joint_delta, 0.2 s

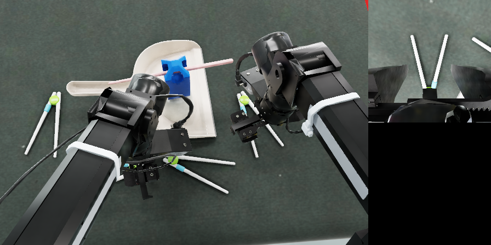R joints 11 143 125 -70 0 -8, 476 -163 44, 0 0 -100, -32 95 0, 71. L joints -22 137 111 -66 -4 59, 422 96 47, -1 7 -100, 99 16 0, 38. Camera 264 18 707, 33 -3 -94, -8 -100 0

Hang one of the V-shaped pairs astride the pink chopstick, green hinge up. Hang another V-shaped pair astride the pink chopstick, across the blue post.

R500505498505501498501 L500505495507499500499
